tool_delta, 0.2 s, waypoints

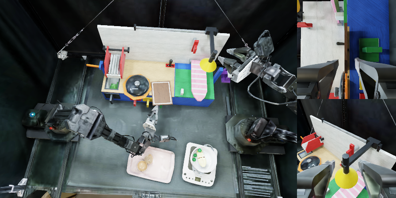R 289 574 410, -62 31 72, 76 2 65, 40. L 48 878 306, 43 0 90, 0 100 0, 27. Camera 990, 1 93 38, 100 -1 0

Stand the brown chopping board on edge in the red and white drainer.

R489500508499496498499 L502499512500500500501
